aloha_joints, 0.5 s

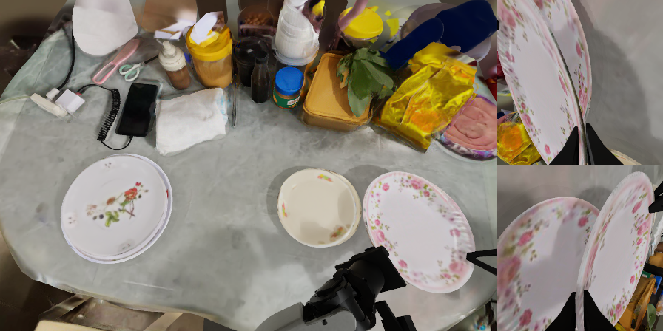R joints 26 -88 17 104 55 35 -14, 385 -374 80, 24 72 -65, 20 62 76, 7. L joints 2 13 -49 -110 -79 -9 52, 382 -192 75, 37 -65 -66, -32 58 -75, 7. Camera 376 74 640, 33 2 -94, 2 -100 -1
[0.031, 0.224, -0.859, -1.920, -1.384, -0.165, 0.915, 0.07, 0.453, -1.534, 0.304, 1.818, 0.967, 0.616, -0.244, 0.07]

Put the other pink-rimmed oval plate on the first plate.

[0.064, 0.132, -0.916, -1.744, -1.449, -0.133, 0.832, 0.00, 0.393, -1.395, 0.311, 1.642, 1.145, 0.741, -0.328, 0.00]
